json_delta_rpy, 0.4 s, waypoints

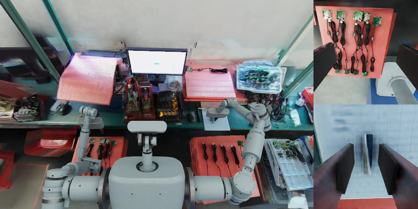R 622 -515 28, 13 -1 -99, -5 -100 0, 33. L 446 415 150, -1 2 -100, 1 -100 -2, 88. Camera -121 -42 1389, 55 0 -84, 0 -100 0

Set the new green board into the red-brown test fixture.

{"right": {"position": {"x": -25.0, "y": 0.8, "z": 81.7}, "rotation": {"roll": 0.1, "pitch": -0.1, "yaw": 0.0}, "grip": 0.37}, "left": {"position": {"x": -25.9, "y": -10.4, "z": -90.2}, "rotation": {"roll": -0.4, "pitch": -9.1, "yaw": -1.6}, "grip": 0.40}}
